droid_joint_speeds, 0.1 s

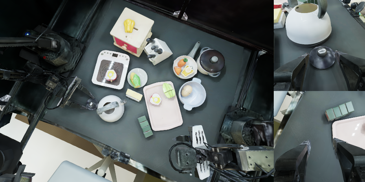R joints 29 -22 43 -2 35 4, -168 -172 159, -26 47 -84, 88 47 -1, 41. L joints -78 28 73 -69 -75 -10, -158 235 23, -12 -94 -33, -99 13 -2, 47. Camera -120 8 721, 14 6 -99, 40 -92 0

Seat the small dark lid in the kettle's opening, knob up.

[-0.01, 0.00, -0.02, 0.01, 0.02, -0.01, 0.37, -0.01, 0.01, -0.01, 0.00, -0.01, 0.05, 0.37]
